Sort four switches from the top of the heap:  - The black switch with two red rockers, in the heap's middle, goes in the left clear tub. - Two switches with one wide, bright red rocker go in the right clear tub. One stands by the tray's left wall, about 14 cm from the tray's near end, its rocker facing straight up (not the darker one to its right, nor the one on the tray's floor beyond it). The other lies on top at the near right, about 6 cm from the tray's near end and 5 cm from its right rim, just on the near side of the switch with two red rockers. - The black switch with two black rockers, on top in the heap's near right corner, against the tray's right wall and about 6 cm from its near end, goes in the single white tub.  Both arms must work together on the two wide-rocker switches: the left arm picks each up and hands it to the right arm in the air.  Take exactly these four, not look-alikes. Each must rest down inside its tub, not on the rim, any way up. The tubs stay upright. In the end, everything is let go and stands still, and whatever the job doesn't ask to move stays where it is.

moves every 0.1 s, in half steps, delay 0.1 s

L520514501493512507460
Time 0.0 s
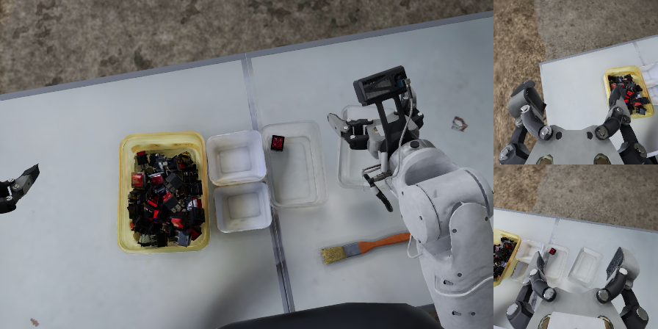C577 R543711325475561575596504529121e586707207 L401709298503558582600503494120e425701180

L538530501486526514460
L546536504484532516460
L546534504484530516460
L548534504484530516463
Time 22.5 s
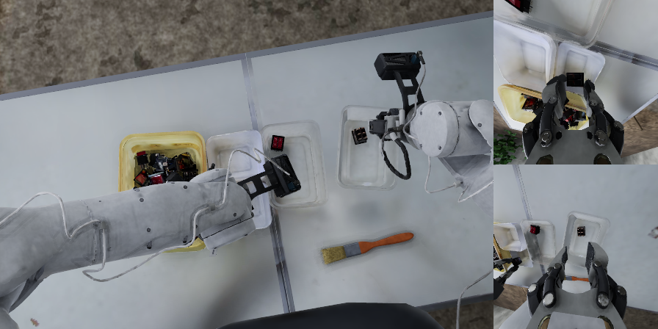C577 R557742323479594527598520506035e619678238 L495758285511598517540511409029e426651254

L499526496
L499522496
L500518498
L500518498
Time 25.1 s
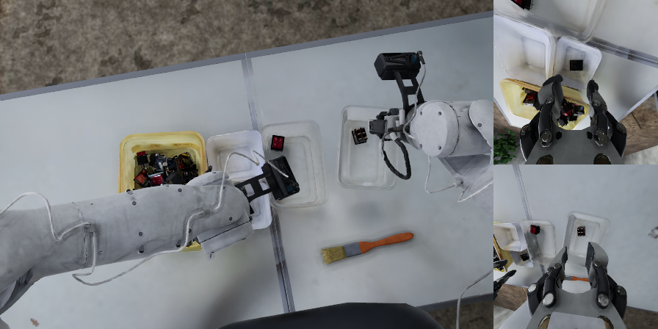C577 R557742323479594527598520506035e619678238 L493750283511598517543511410037e420649252

L463460493497476490492e436500468
L455480490496470485500
L448492483494466483500
L449492485494466483500
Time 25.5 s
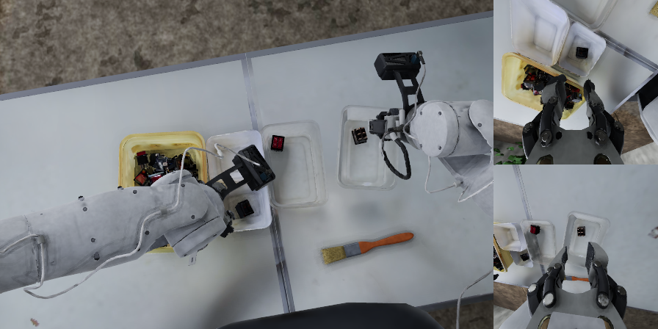C577 R557742323479594527598520506035e619678238 L484745281517597518561504421030e407648245

L450492483494466485500
L449492485496466485500
L449492485496466483500
L447494485494466483500e446512431
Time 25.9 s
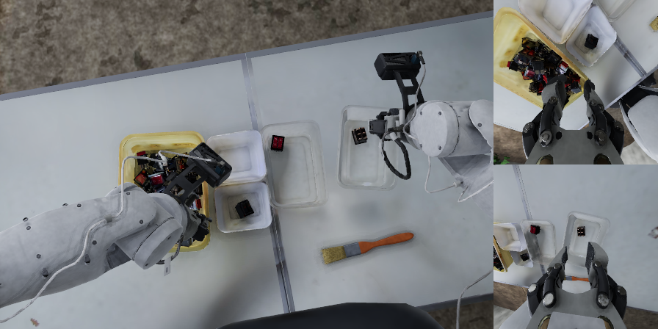C577 R557742323479594527598520506035e619678238 L474743279523595520578494438030e395649233

L447494485494466485500e451512429
L449494485494466485500
L471494490497480490500
L474500495497480490500
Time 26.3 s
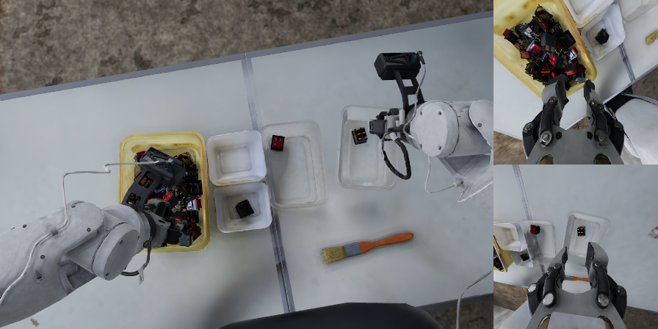C577 R557742323479594527598520506035e619678238 L464743276527594522588484456030e387650221

L474502495496472485500
L476504495497480494500
L496510499497480492500
L505516507498476488500
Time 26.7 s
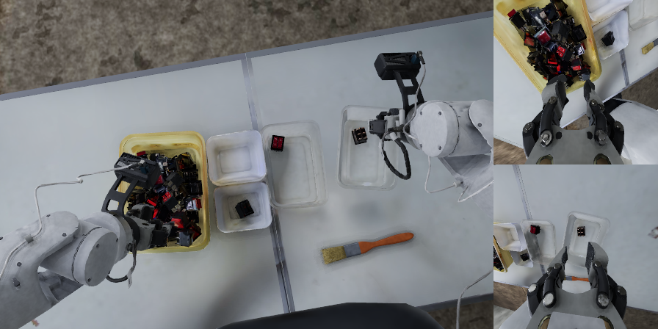C577 R557742323479594527598520506035e619678238 L462743276531592525593476471030e384651216

L499520504495480491500
L501516504497484494500
L505512507499486494500
L505512505497488496500
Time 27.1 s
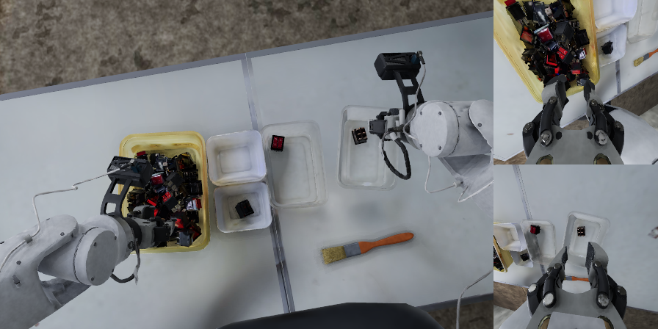C577 R557742323479594527598520506035e619678238 L462747276533590527594471484030e384654215

L505512507499488496500
L505510507499488494500
L504512502497490494500
L501506504
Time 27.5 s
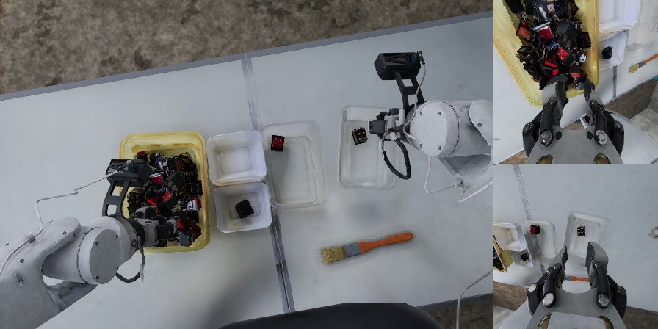C577 R557742323479594527598520506035e619678238 L463749277534590528594467492030e385656214

L502500502
L503498504
hold
hold
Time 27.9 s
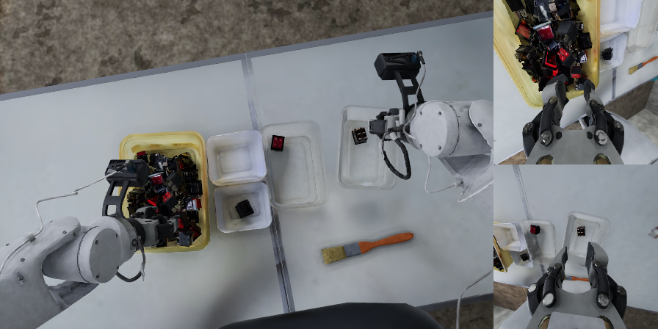C577 R557742323479594527598520506035e619678238 L463749277534590528594467492030e385657215

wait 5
L506510503502500500500
L509518507504500502500
L507518505
L506516501502502500500
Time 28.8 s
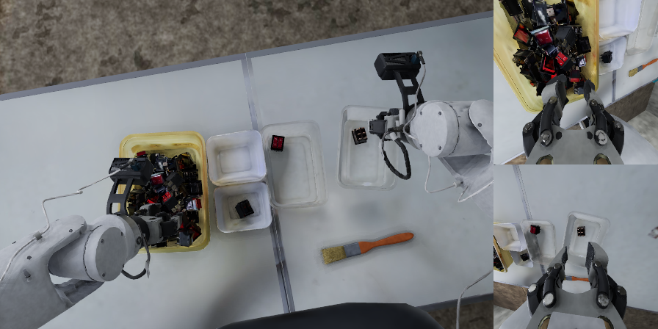C577 R557742323479594527598520506035e619678238 L465751279534589530594467492030e386658216

L504516502504502501500
L504516501
L502512500
L502510500
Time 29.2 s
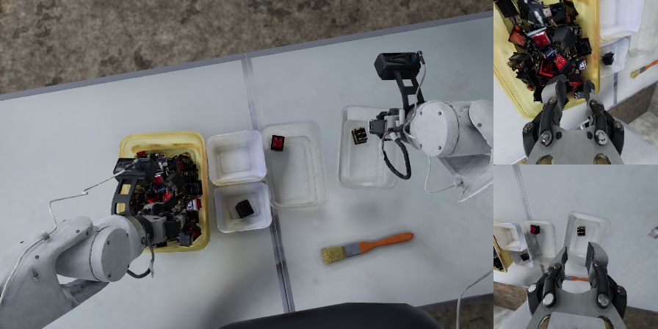C577 R557742323479594527598520506035e619678238 L466754280534589531594467491030e387660217

L504512501
L506510501
L504508501
L502506500
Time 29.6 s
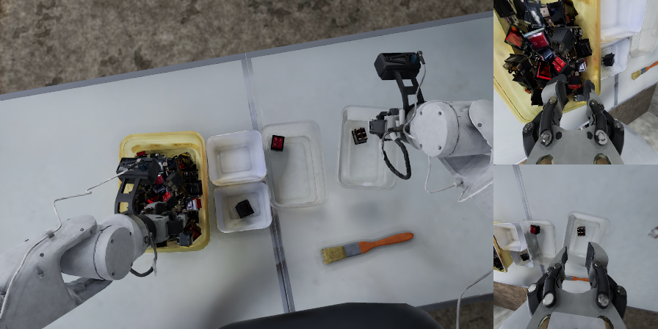C577 R557742323479594527598520506035e619678238 L467755281534589531594467491030e388660217

L502506498
L500504498502500500480
L500504498502500500480
L501502496500500500487
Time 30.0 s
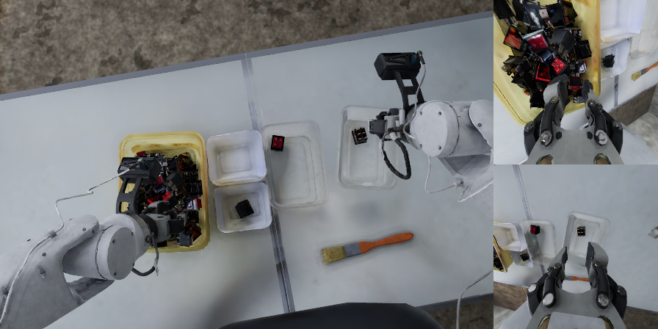C577 R557742323479594527598520506035e619678238 L467756281534588532594467491023e389661218

L501502496500500502487
L501502496500500502487
L502500496
L501500496
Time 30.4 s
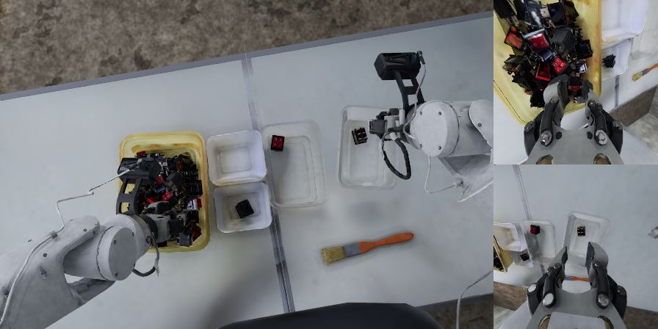C577 R557742323479594527598520506035e619678238 L467756281533589532594468491023e389661218

hold
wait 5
R481496490496498514508 L505494495
R460492481494496528508 L509484493
R456492478494496531505 L511470493
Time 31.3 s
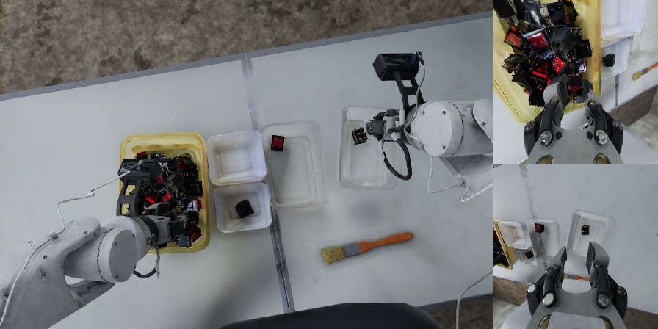C577 R553741322469592525595530507042e619679237 L467754280533589532594468491023e388660217

R455492476492496531500 L511458493
R454492478492496531500 L512448502504506497490
R456492480494496531500 L511442507508512497490
R456494478494496531500 L508446515514522498490
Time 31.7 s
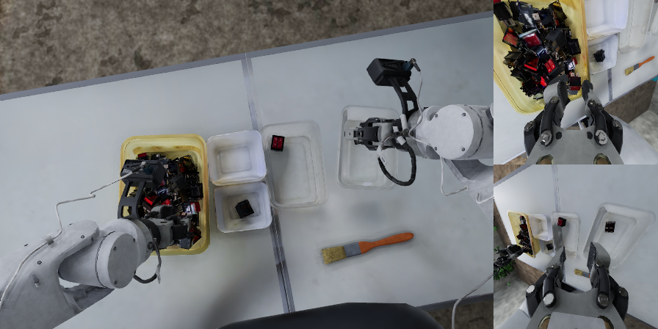C577 R542737317448583519585552509042e619681234 L470746278535588532594468486023e386657216

R457494476492496531500 L512450520519530496490
R456494478492496531500 L508460517521530497490
R456492480492496531500 L510464517521530495490e491490489
R456494478492496531500 L514470520521532497490e497498494
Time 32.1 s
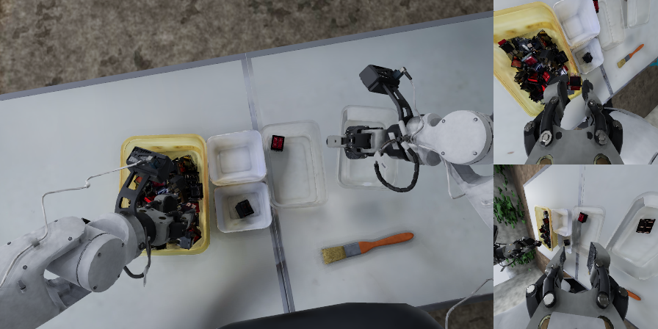C577 R533734312429569512570571509042e616685231 L473737280546582534586468460023e385653216

R454494478492496531500e474534483 L517474526521530497490
R455494476490496531500e470534484 L521480529519530494490
R455492476490496533500 L524480535521532495490
R456492478492496533500 L524482535523532497490
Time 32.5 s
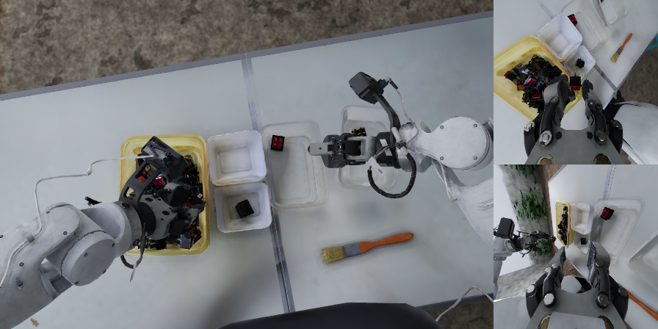C577 R524731308416554507554584507042e612690229 L477733284556576533574472439023e385653216

R456494478492496531500 L524484533521530497490
R454494478492496531500 L524484533521530497490
R454492478492496531500 L524484535521532497490
R454494482490496531500 L524484533521532495490
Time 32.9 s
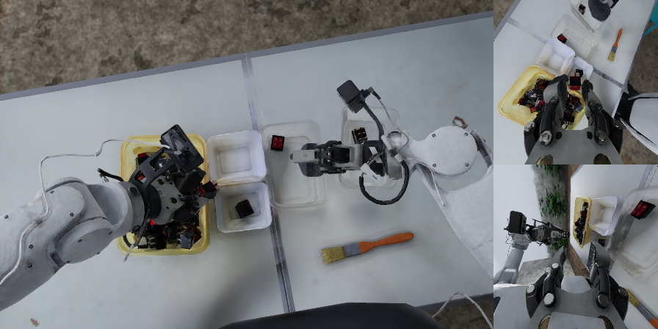C577 R514728303405530501530595504042e605696227 L484729290568568527552482417023e388653222

R455496486490496531500 L524484535521530495490
R472500494495498520500 L511490524512516498490
R478500499496498516500 L511490522510514499490e513512512
R474496501495496520500 L515488522512520498490e516514516
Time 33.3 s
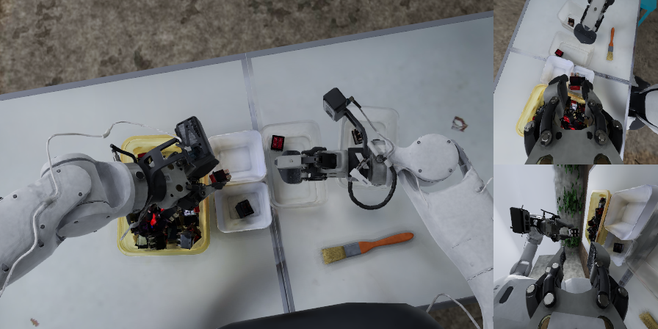C577 R508727301401515498515599501042e599700227 L487728293573564523538489408023e391654226

R472498500495496520500 L517486524513518496490
R484500502496500512500 L508494517508508497490
R488500500497500510500 L506492515506506499490
R486500500497498510500 L508490515508510499490
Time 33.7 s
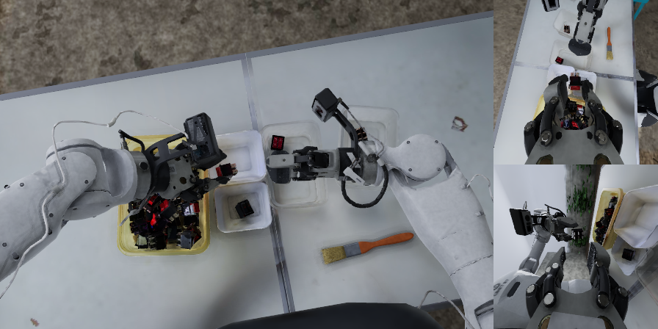C577 R504726301400504495504600498042e594702229 L490727296576562519528495404023e393656229

R484500500497498510500 L510488517508510497490
R484498502498500512500 L508490517508510497490
R486500500496498512500e492498515 L508490517508510499490
R486500500497498510500e495496520 L508490517508508499490
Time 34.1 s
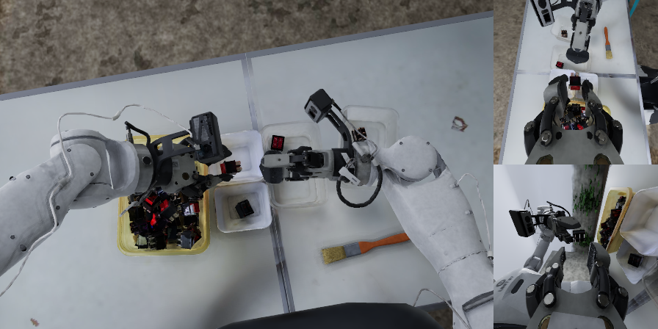C577 R501725301400494494494600496042e590702231 L492726297579560515519500402023e396656231

R492504501 L506490515504504499490
R496502501 L501494510
R498500500 L499494508
L499494506
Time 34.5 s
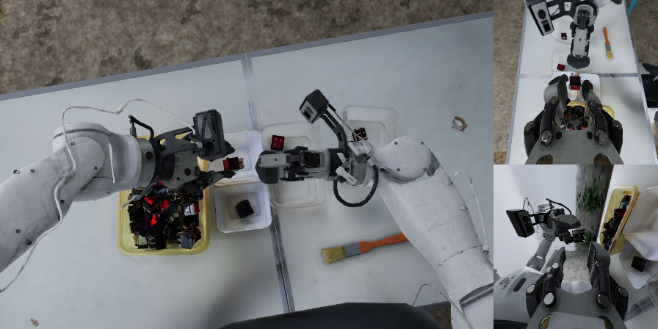C577 R500725301400493494493600496042e589702233 L492725298579560514516501401023e397656233

L499494506
L499494506
L501494506
L501494506
L499496506
L499496506
L499496506
L499496504
L501496504
L501496504
L502496502
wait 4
R484502502502500502500
R471502502506498503500
R473504505
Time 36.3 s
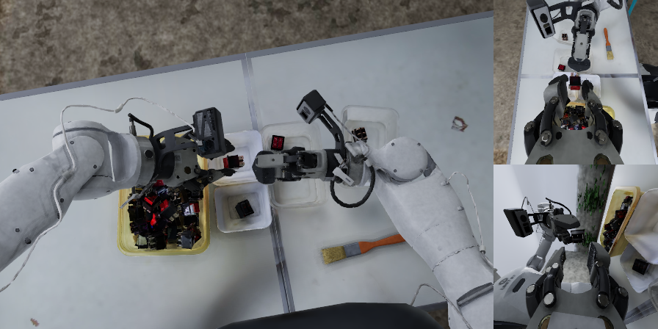C577 R497725301401491493492600497042e588702234 L493724299579559514517501401023e397656233

R479500505504498502500
R482500502506498503500
R484500500e498494516
R488500500504498501500e504492515
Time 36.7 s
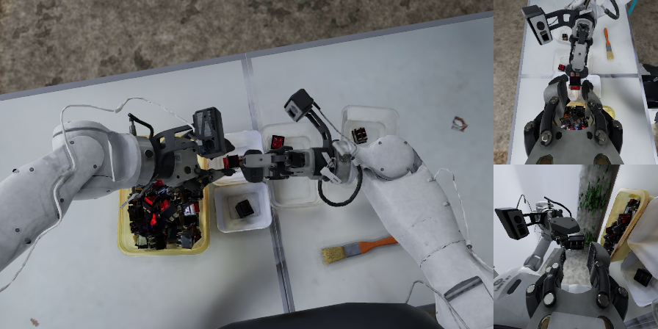C577 R493725301401490492490599500042e584702236 L493724299579559514517501401023e397656233

R492502501
R490500503
R490500503
R494500501
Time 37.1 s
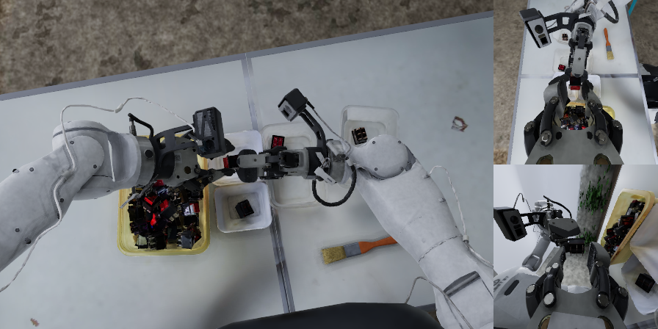C577 R490725301401489491489599502042e584702237 L493724299579559514517501401023e397656233

R496502501
R498502502500500500471
R500502502500500500471
R502502502500500498481e507496505
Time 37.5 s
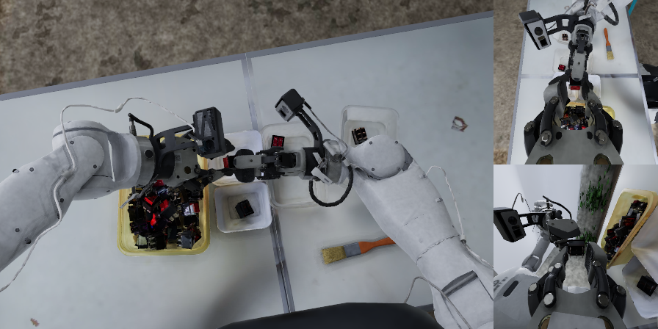C577 R490725301401489491489599501027e584702237 L493724299579559514517501401023e397656233

R502500502500500498487e509496505
R502500502500500498487
R502500502500500500487
hold
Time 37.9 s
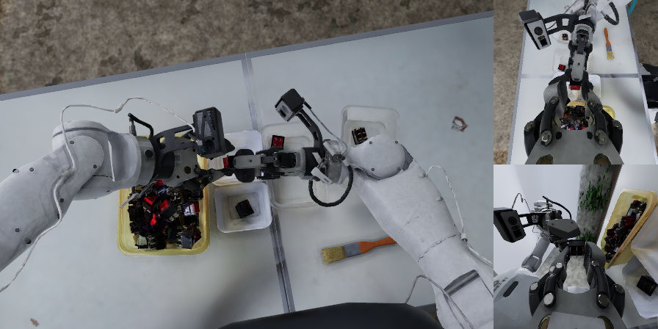C577 R490725301401489491489599501027e584701238 L493724299579559514517501401023e397656233

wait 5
L498500500500500500515
L498500500500500500515
L500502500500500500511
hold
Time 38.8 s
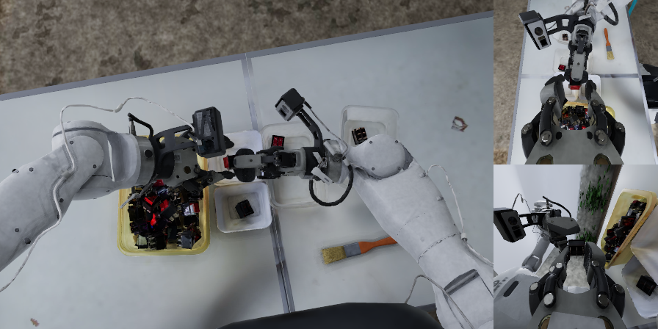C577 R490725301401489491489599501027e585701238 L493724299579559514517501401037e397656233

hold
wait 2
R522504501501500496490 L488498496500498502500
R542508503501502494490 L479494493499498504500
R554514505502504484490 L473500489498492514500
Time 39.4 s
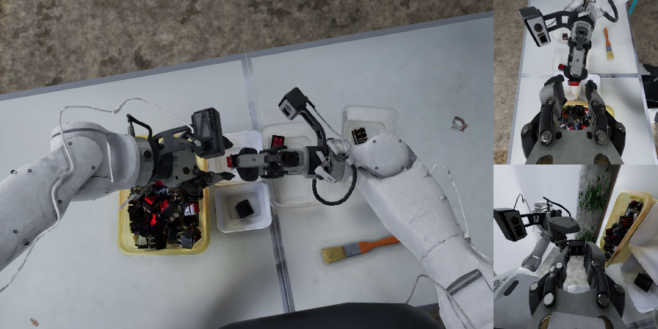C577 R493725302401491492491600502027e587701238 L491724299579560515517501402037e396656232

R556518503503504474490 L474510485497486520500
R560516506506506469490 L477516475497484524500
R560518506507506465490 L478522471497484526500
R560518504509506465490 L480520469495484526500
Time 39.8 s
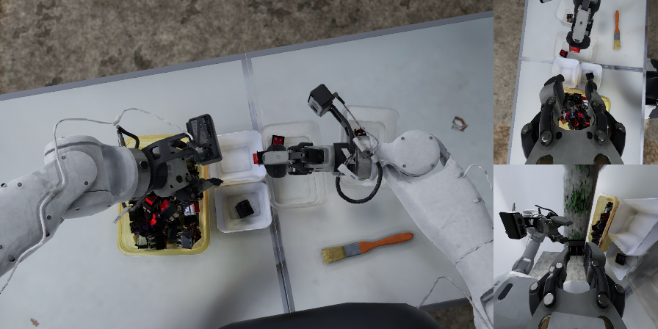C577 R506730304401514497514599505027e600696235 L485727295564573523529504405037e392653229

R560518506509506465490 L478522471495484526500
R560518506507506465490 L477522473497484526500
R560516506507506465490 L478522471494482528500
R560518506507506465490 L478522469494482528500
